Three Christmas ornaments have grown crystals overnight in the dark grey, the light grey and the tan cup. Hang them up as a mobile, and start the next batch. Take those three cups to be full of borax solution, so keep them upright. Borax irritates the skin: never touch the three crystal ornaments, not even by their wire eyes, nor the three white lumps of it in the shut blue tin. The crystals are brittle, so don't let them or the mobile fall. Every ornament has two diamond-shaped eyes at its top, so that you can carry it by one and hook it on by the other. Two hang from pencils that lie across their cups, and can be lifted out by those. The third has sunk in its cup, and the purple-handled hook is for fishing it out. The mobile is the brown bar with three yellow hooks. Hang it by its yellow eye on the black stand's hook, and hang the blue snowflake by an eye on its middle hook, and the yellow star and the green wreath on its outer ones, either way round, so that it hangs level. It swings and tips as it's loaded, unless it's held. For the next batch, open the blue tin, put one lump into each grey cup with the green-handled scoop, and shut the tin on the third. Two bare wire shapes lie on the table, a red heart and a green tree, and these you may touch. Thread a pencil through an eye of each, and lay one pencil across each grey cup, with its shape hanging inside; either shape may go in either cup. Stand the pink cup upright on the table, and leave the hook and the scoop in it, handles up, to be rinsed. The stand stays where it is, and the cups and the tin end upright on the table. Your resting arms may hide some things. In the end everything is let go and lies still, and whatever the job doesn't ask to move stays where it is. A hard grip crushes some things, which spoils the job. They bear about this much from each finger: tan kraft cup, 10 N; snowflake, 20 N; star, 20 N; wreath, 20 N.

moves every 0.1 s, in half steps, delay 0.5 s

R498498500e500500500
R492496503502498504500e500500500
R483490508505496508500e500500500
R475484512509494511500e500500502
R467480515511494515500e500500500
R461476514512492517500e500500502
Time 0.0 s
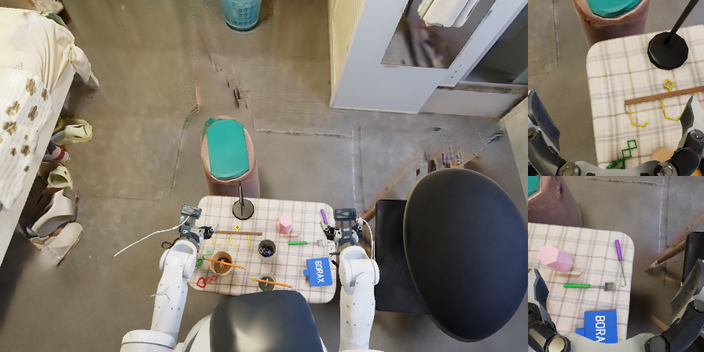C565 R570793339497555583600497505127e569792216 L444819349517559579598500479126e427781218

R455470516514490521500e500500502
R453462516516490525500e500500502
R451456517517492529500e498500502
R451450517519492532500e498500504
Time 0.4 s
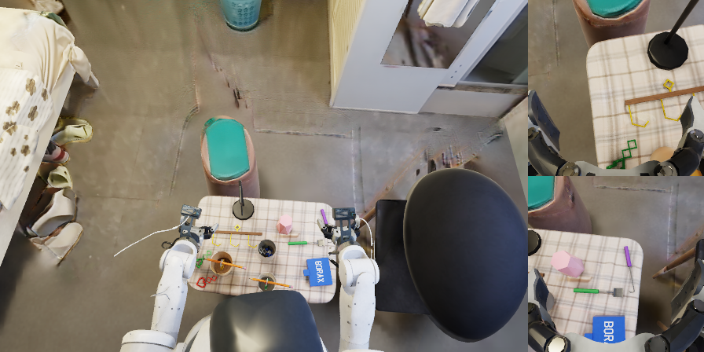C565 R566790341491551586600504508127e569792216 L444819349517559579598500479126e427781218

R451442515519490536500e498500504
R457438512520492538500e500500504
R463432512520494542500e500500504
R469430507518494544500e498500504
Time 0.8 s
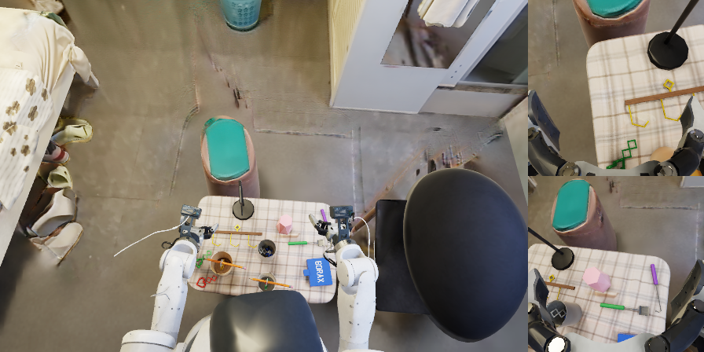C565 R556783344478539590597519516127e569792216 L444819349517559579598500479126e427781218

R480428506518498546500e498500504
R491426507517500551500e498500504
R501430506515500553500e501500506
R515434507513502555500e501500506
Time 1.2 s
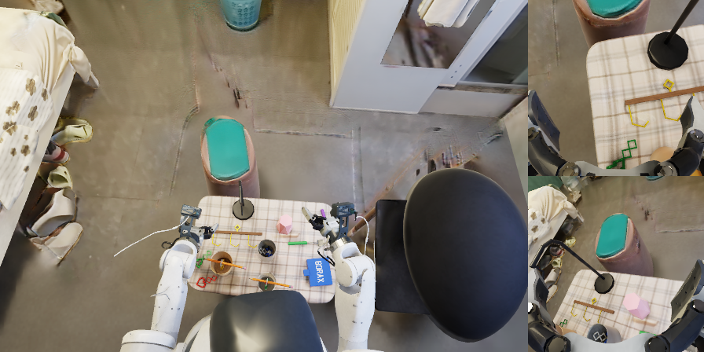C565 R546770347464516592586543526127e569792217 L444819349517559579598500479126e427781218

R527442506509504555500e498500504
R537452509507506558500e498500504
R543462510504506560500e499500506
R549478513499506558500e499500506
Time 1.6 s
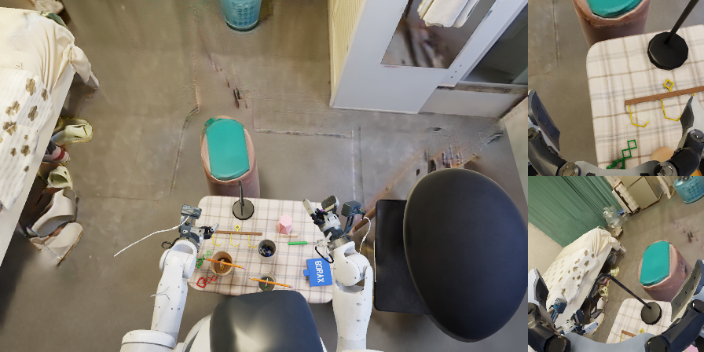C565 R543754349462489592565567535127e568792217 L444819349517559579598500479126e427781218

R556492515495508559500e499500506
R558508517491510559500e500500504
R556524519487510559500e500500504
R552540521485508558500e499500506
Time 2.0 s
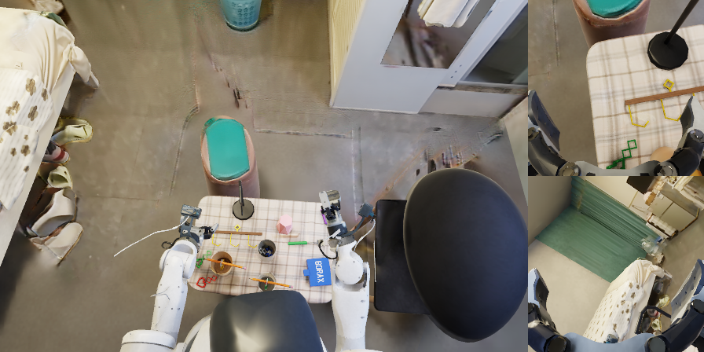C565 R549742350474468591532586539127e568792218 L444819349517559579598500479126e427781218

R548554522481508556500e499500506
R540568520477508554500e498500504
R528578517475506553500e498500504
R517586514473504551500e498500504
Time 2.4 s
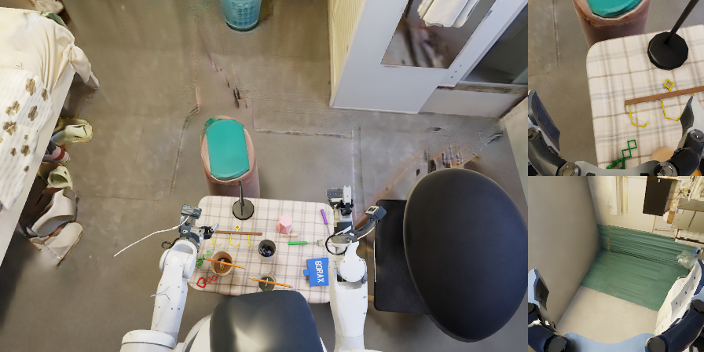C565 R562741353496466594493594534127e568792219 L444819349517559579598500479126e427781218

R505592512470504549500e498500504
R495596507468502547500e499500506
R482596502466498543500e500500504
R474594496466498539500e500500504
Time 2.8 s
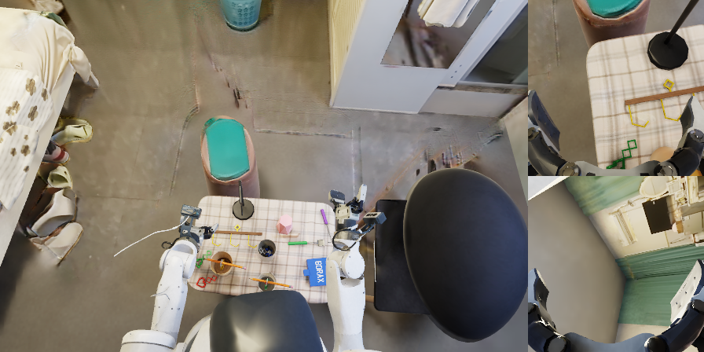C565 R571753357514483597455587522127e568792220 L444819349517559579598500479126e427781218

R465590491467496537500e498500504
R457586486467494535500e498500504
R452580480467494531500e500500504
R448572477469492529500e500500504
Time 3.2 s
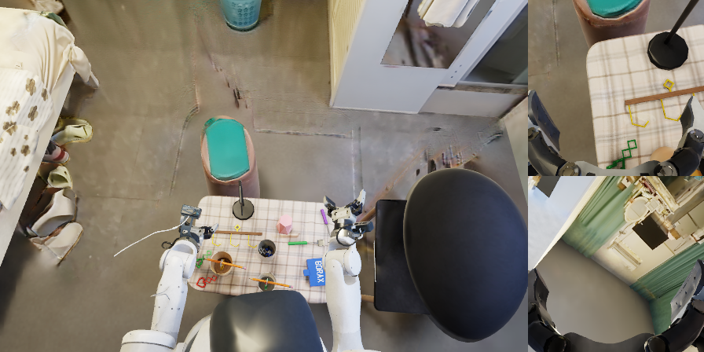C565 R572774359517512598426567505127e568792221 L444819349517559579598500479126e427781218

R447564475472490527500e500500502
R449556473474492523500e500500502
R451550470474492521500e498500504
R453542472478490520500e498500504
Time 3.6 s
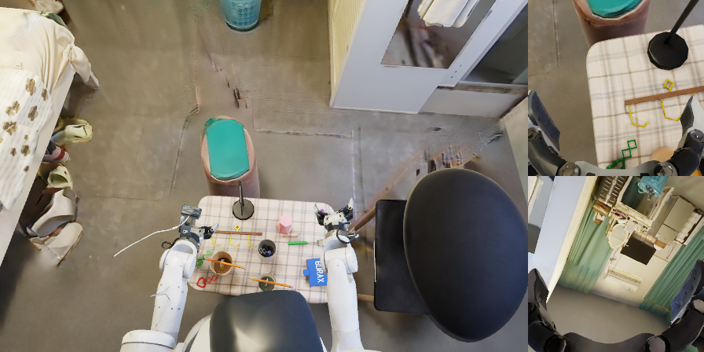C565 R564793356507539592411543488127e568792222 L444819349517559579598500479126e427781218

R457534474479490516500e500500504
R464528475481492514500e500500504
R468520479487492511500e500500502
R476516482491494507500e500500500
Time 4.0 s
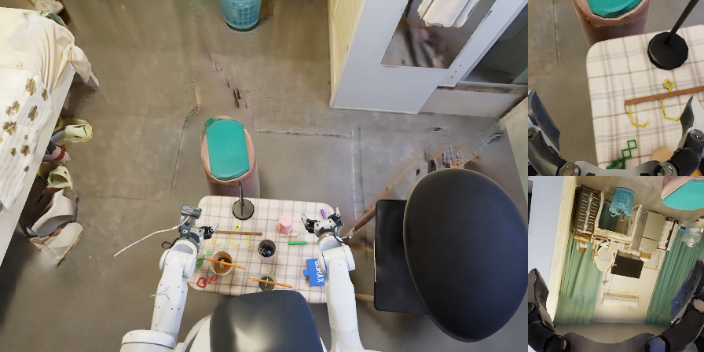C565 R553806350492558581405521475127e567792222 L444819349517559579598500479126e427781218

R483512488492496505500e500500500
R489508491494498505500e500500502
R496504496e500500502
hold
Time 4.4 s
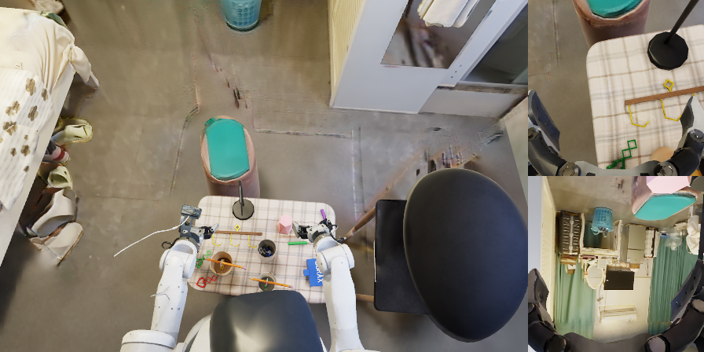C565 R544813345479567571406506467127e567792223 L444819349517559579598500479126e427781218

hold
hold
hold
L502504500498506502492
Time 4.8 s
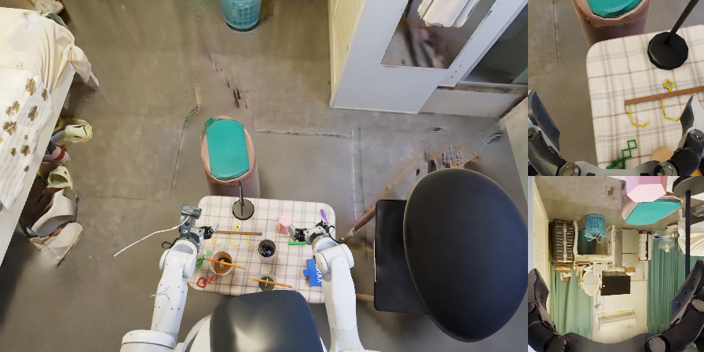C565 R541815342475569568406501465127e567792223 L444819349517559579598500479126e427781218

L504506500498510502492
L508512499496520504487
L512518499495528507491
L510522501493532511486
L512524501493534511490
L512524501491534513487
L512524501491534513491
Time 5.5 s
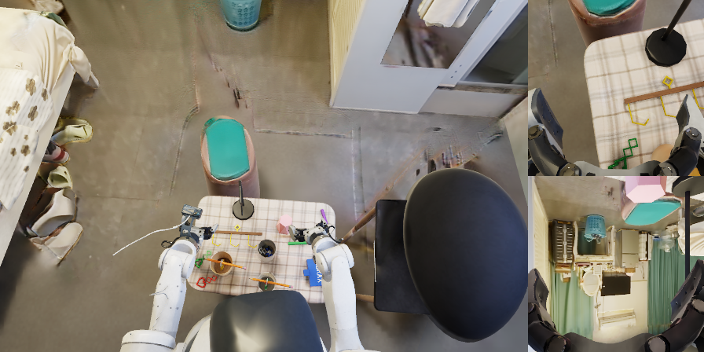C565 R541815342475570567406500465127e567792223 L445820349521560577596501473118e425781219

L514522503491536515487
L512524501492534517491
L514522501492534517486
L514524501492534517490
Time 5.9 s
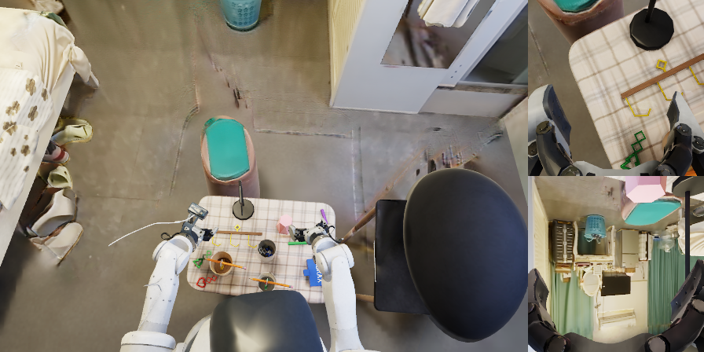C565 R541815342475570567406500465127e567792223 L449825348534566567587505451101e417779225

L514524503492532517486
L512524501490532521491
L512524501490532523486e478474562
L514522503492530521490e478470566
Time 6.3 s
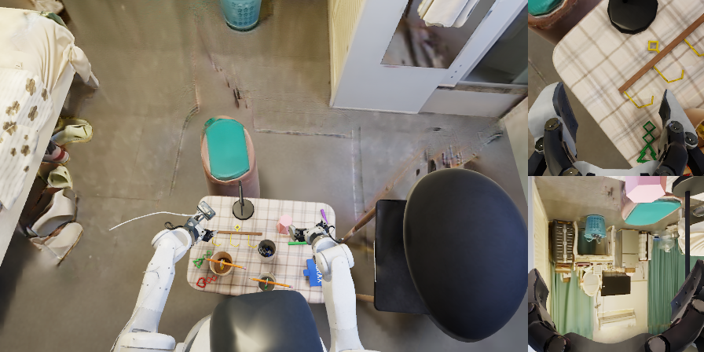C565 R541815342475570567406500465127e567792223 L452830348542574553571510430086e412777235

R492512501500500500488 L512526501490530523485
R486524501500500500488 L514526499490530525490
R478538500500500500481 L516524502490530525485e506474566
R472550501500500500487 L518526500490528525490e508468568
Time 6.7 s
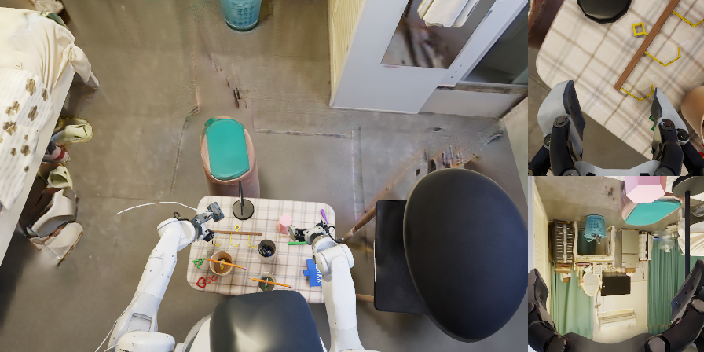C565 R541815342475570567406500465127e567792223 L456836347542583537550512414069e410775245

R468558499498498500481 L510526501490528527484
R470554499498498500487 L512524499490524525489
R478538498498500500492 L512514503496516516494
R480532498498500500490 L510512503497512512500e508476537
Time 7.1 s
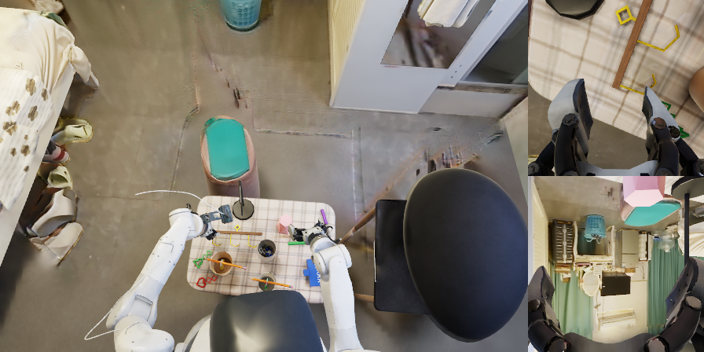C565 R539818343475569568406501465114e567792222 L459842346534591522529512405051e409770257

R482528500500500500491 L506512501495510513500e504470540
R486526499500500500495 L500510502497512514500
R488520499 L500508502497508510500
R490516499 L504508500497506506500
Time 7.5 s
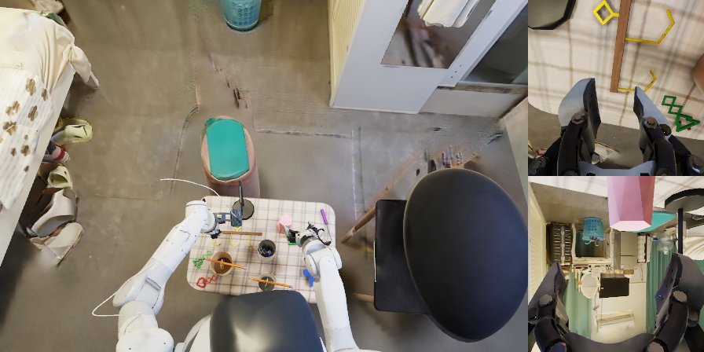C565 R534828343475570567407501464094e565792222 L462847345521597511509509401034e413766268

R492512499 L504504502499504506500e498476524
R492512501 L504504500501504506500e494472527
R492512501 L494502503501506508500
R490512501 L496504500499504506500
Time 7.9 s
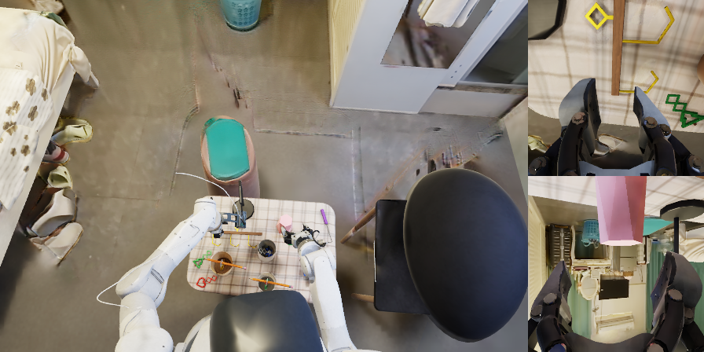C565 R531833343475570567406501465085e563792222 L463849345513599507501506400034e415762274

R492510501 L500502502
R496504500 Le499484514
Le497484512
L494500503
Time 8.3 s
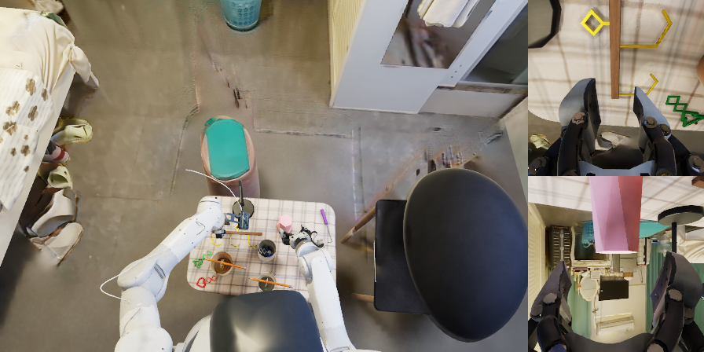C565 R529836343475570567406500465085e562792222 L464851345510599505498506400034e416759278

hold
hold
hold
hold
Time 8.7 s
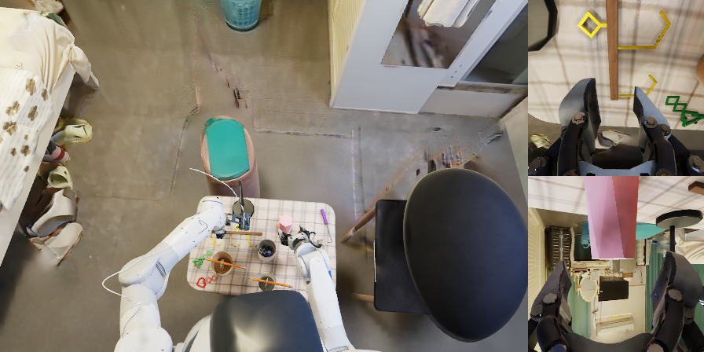C565 R528838343475570567407500465085e562792222 L464851345508600504497505400034e416758280

hold
hold
hold
hold
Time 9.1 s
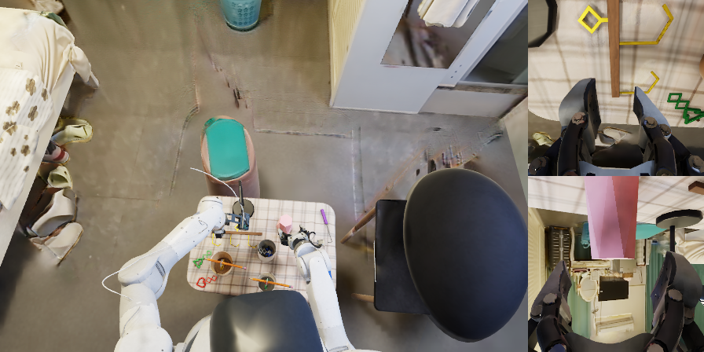C565 R528838343475570567407500465085e562792222 L463851345507600505496505400034e416757280

R499506508
R497514514
R494528525500498500500 L502514502
R491534529 L504524504500502500500e516488519
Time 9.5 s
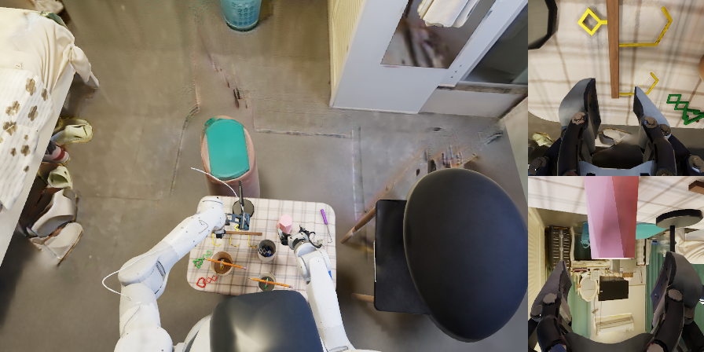C565 R528838343475570567407500465085e562792222 L464851345508600505496505400034e416757280

R494524519 L504520502e512484519
R493518515 L498520504
R493518515498498498500 L502526504
R493518513 L504528502
R495512511 L504522502
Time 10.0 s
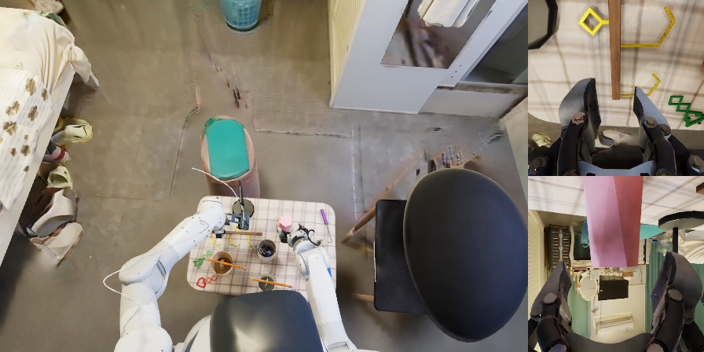C565 R528841347474569568407500464085e561792225 L464853345509600505497505400034e417757281

R495510509 L504518502e517492512
R496508504 L502510500e509488513
R496506504 L496508502
R496508504 L502512500
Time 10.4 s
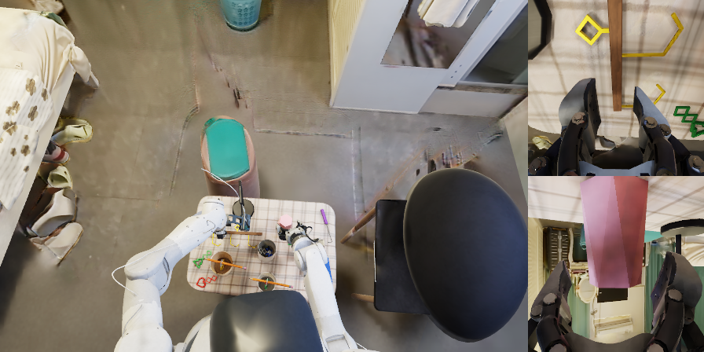C565 R527845350475570567407501464085e560792229 L464858346508600505496505400034e420756283

R495508507 L502514500
R497510506 L504516500
R498506504500498500460 L502510498498502500466
R498504500500498500460 L502504498498502500466
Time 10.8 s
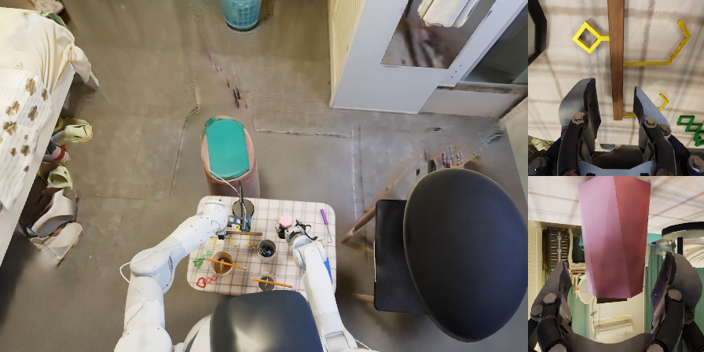C565 R526846352475570567407501464085e560792232 L465861346508600505496505400034e423755285

R500502500500500500460 L500500500500500500480
R500502498500500500460 L502500500500500500490
R500502498500500500460 L502500500500500500490
R500502498500500500460 L502500498500500500490
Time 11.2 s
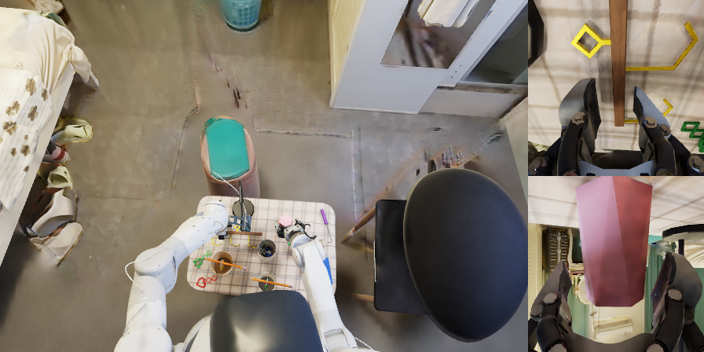C565 R526848353474570567407501463079e559792233 L465863347508600504496505400027e425755285

L502500498
hold
hold
hold
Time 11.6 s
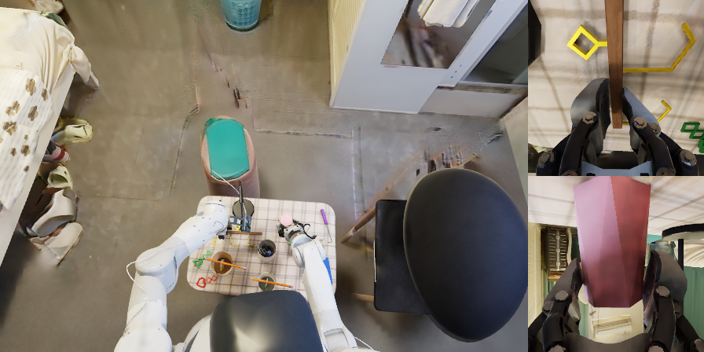C565 R525848353474570567407501463062e559791233 L465863347508600504496504400011e426755285

R500486500
R500468500
R510464503500496504490
R522470504499492508490
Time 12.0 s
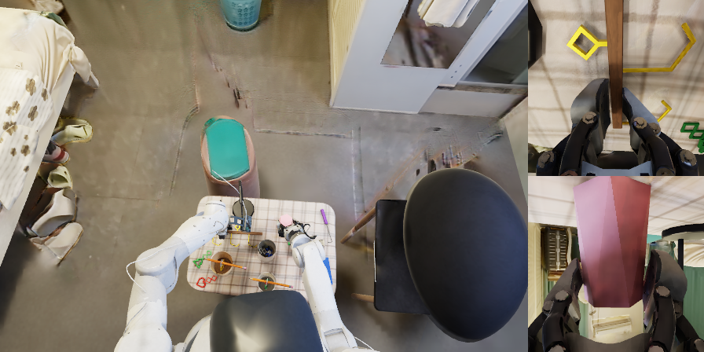C565 R525848353474570567407501463062e560791233 L465863346508600504496504400011e426755285

R539490504497492508490
R539500506499490510490
R527506506504486498490 Le501488510
R513502505509484485490 Le501486510
R496496502517466470490 L496500502
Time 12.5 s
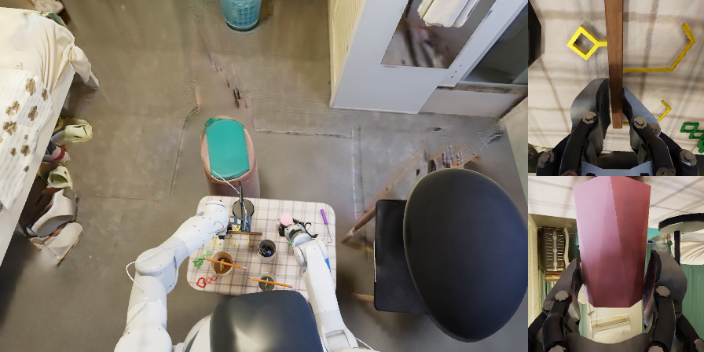C565 R526843353471570565408498460062e561791233 L465863346508600504496504400011e426755285

R498496502524452458490
R500496504529444449490
R496498502533438445490
R496498500533436441490 L500492500
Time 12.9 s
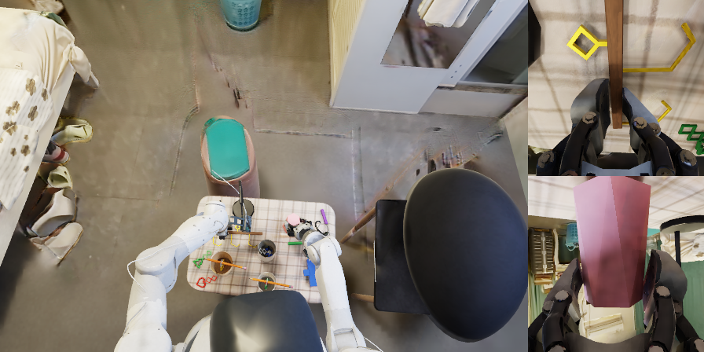C565 R532844353464569563412497452062e567791234 L465863346509600504496504400011e426754286

R498500500533436441490 L500484502
R496496500533436443490 L497472506504500500490
R498498500531436441490 L495464509508500499490e458474506
R498498500533436441490 L493456509512500499490e446468503
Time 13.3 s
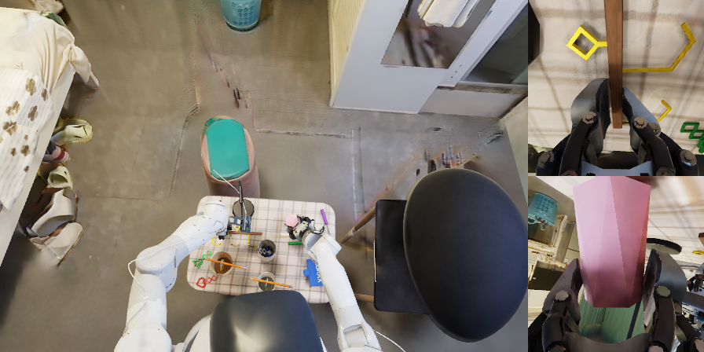C565 R532844353464569563439534428062e577788237 L465863346508600504496504400011e426754286

R498496502533436441490 L487452507514502501490
R498498500533436441490 L486452503518500498490
R496496502533436443490 L486450503522498498490
R498498502533436443490 L488452499526498498490
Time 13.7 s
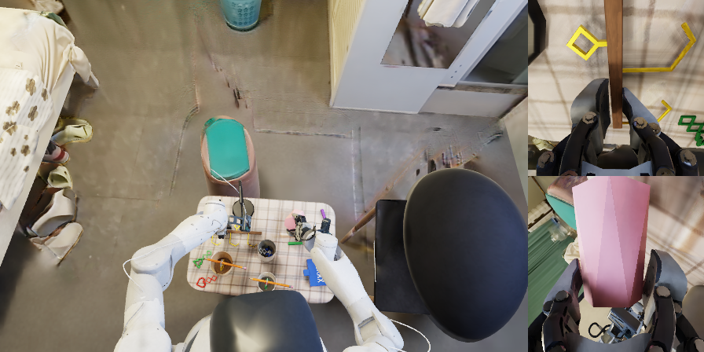C565 R532844352465569563498567426062e590782243 L465860347508600506496506400011e422752286

R498496502533436443490 L491454493526498498490
R500498502533438441490 L493458485524498498490
R500496504533438441490 L495456484526498498490
R498496502531436443490 L496458482526498500490
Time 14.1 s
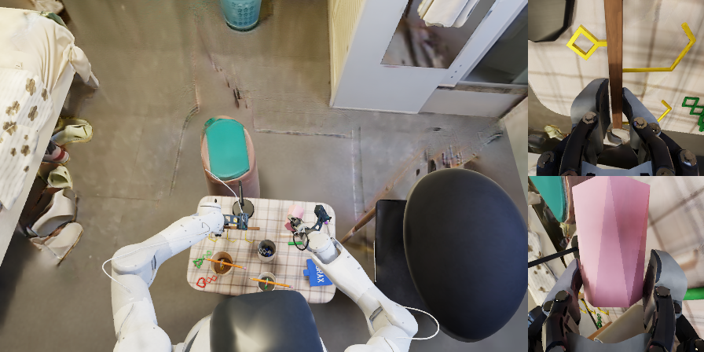C565 R533844352465569564558569457062e598773251 L462850349508598518497518402011e410747285

R498496502533436443490 L498460480524498500490
R500496502531442447490 L502460480524500500490
R500498502526448451490 L504460480524498500490
R498496502519464466490 L510460477524498500490
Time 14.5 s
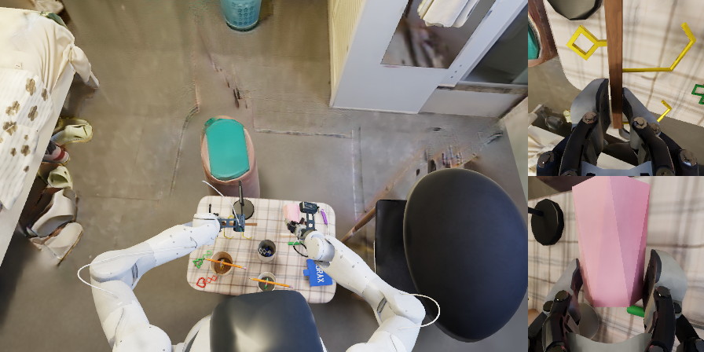C565 R533845353465568564592539508062e602765258 L460839350508592538499538407011e399744280

R496494504514478479490 L512460477524498500490e486510477
R506502501505484493490 L514460477524498500490e490512479
R514506501498488504490 L518460476524498500490
R549516505497488512490 L522458478524500500490
